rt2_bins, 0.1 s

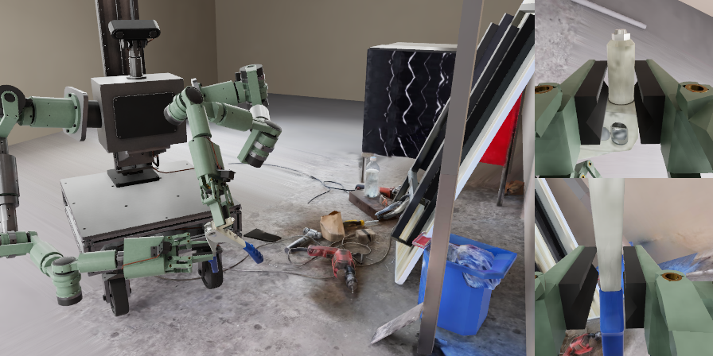R 692 -25 463, 32 95 1, 77 -25 -59, 17. L 771 -12 575, 68 -8 -73, 47 -72 51, 16. Base. Camera 1662 -387 1028, -82 45 -34, 48 88 0

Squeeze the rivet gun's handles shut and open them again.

0 128 129 128 131 127 127 220 128 129 128 124 129 132 255 128 128 128
